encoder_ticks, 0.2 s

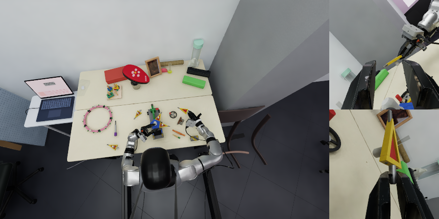R joints -33 -73 58 22 18 -33 -12, 368 -230 102, 88 43 -18, 37 -41 83, 8. L joints -24 23 -14 12 -13 -47 -52, 266 12 163, 25 -93 28, -67 -37 -64, 31. Camera 45 -41 994, 38 -2 -93, -9 -100 -2
1671,1215,2706,2304,2251,1674,1914,8,1780,2311,1889,2180,1901,1511,1459,31

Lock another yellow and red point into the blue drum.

1711,1239,2693,2266,2208,1579,1819,0,1735,2244,1880,2231,1993,1431,1484,30
